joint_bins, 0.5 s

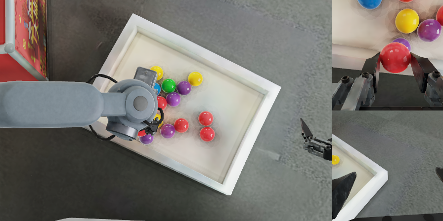R joints -120 49 44 114 33 -3 -7, 310 -340 240, 79 21 -58, 27 -96 1, 101. L joints 11 -59 74 -99 -128 21 -63, 281 60 106, 0 0 -100, -26 -97 0, 38. Camera 122 -8 1188, 19 1 -98, 4 -100 0

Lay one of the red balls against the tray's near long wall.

128 128 128 128 128 128 128 255 124 139 138 139 151 154 158 83
